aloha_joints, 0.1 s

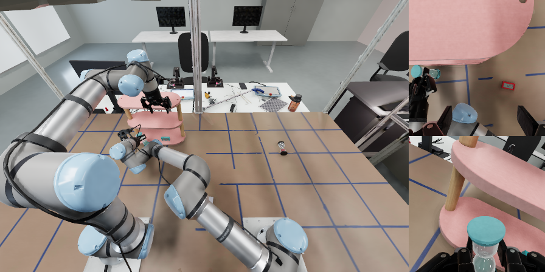R joints 145 -19 37 -150 -133 13, 609 398 121, 85 2 -53, 23 -91 34, 35. L joints -93 -95 -81 -87 87 1, 556 197 381, 13 -6 -99, -8 -100 5, 88. Camera -123 -47 917, 68 0 -73, 0 -100 0
[-1.632, -1.662, -1.408, -1.518, 1.521, 0.009, 1.00, 2.530, -0.333, 0.646, -2.623, -2.327, 0.224, 0.40]

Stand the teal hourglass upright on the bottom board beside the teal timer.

[-1.632, -1.662, -1.408, -1.518, 1.521, 0.009, 1.00, 2.503, -0.197, 0.538, -2.907, -2.457, 0.418, 0.00]
